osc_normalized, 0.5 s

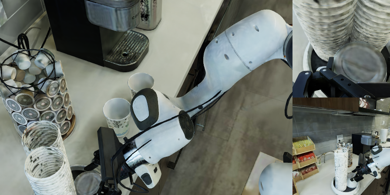R 519 202 89, 58 50 -64, 65 -76 1, 88. Camera 155 507 996, 32 -55 -77, -86 -50 0

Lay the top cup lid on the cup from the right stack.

[0.001, 0.002, 0.000, 0.000, 0.000, 0.000, -1.00]
